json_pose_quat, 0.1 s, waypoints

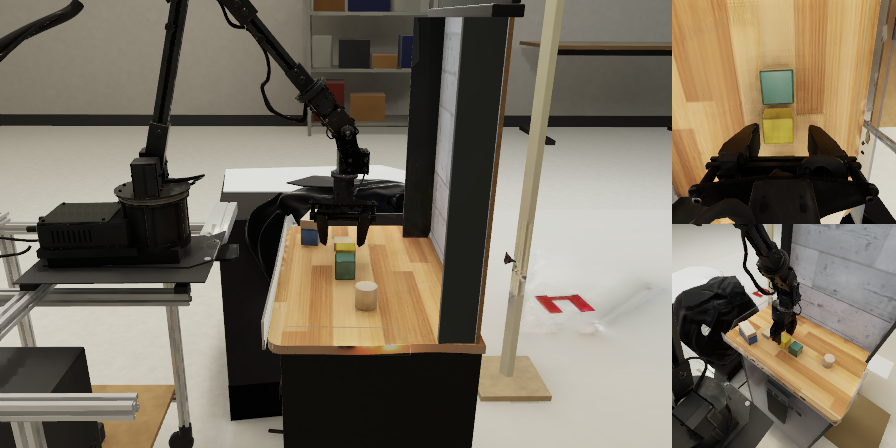R 269 16 47, -2 -1 -100, -99 11 1, 44. Camera 198 -774 359, 7 94 -35, 100 -8 0
{"arm": {"position": [0.269, 0.016, 0.047], "rotation": [0.008, 0.667, -0.745, -0.003], "gripper": 0.044}}

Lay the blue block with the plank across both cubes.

{"arm": {"position": [0.257, 0.052, 0.071], "rotation": [0.000, 0.676, -0.737, 0.001], "gripper": 0.045}}
